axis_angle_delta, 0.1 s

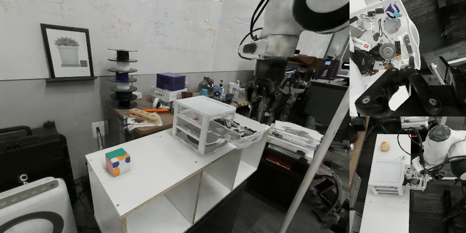R 476 43 217, -3 -3 -100, -94 34 2, 43. Camera 275 537 396, 70 -60 -39, -62 -78 8

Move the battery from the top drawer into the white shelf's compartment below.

position: 3.1 0.7 -1.1; rotation: 0.13 -0.08 0.99 9.9; gripper: 4.3
